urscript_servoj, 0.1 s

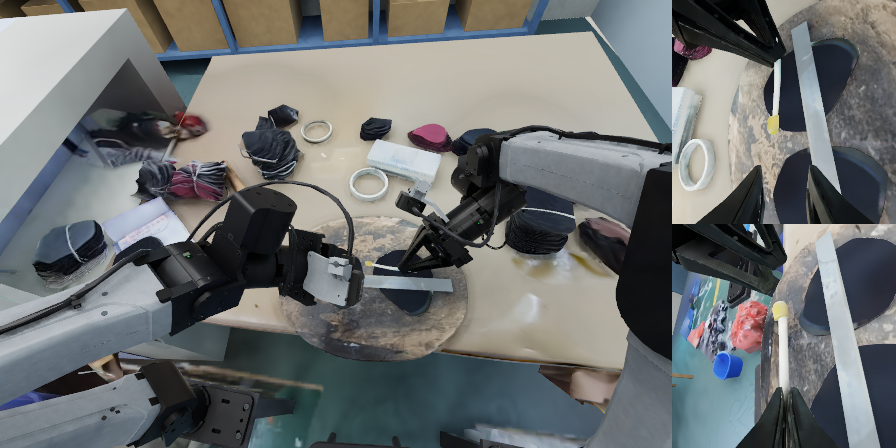R joints 19 122 87 -82 -57 -69, 260 -45 106, -50 71 -49, 73 4 -68, 5. L joints -34 69 35 -11 18 63, 242 56 116, 39 -64 -67, -85 4 -53, 28. Camera 55 -1 556, 51 16 -85, 17 -98 -9
servoj([0.3234, 2.1301, 1.5256, -1.4297, -0.9869, -1.2072]) # right
rq_move(242) # right
servoj([-0.5860, 1.2025, 0.6065, -0.1903, 0.3214, 1.0912]) # left
rq_move(182) # left

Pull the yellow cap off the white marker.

servoj([0.3339, 2.1651, 1.5404, -1.4264, -0.9996, -1.1848]) # right
rq_move(255) # right
servoj([-0.5652, 1.1367, 0.4534, 0.0586, 0.4173, 1.2289]) # left
rq_move(185) # left
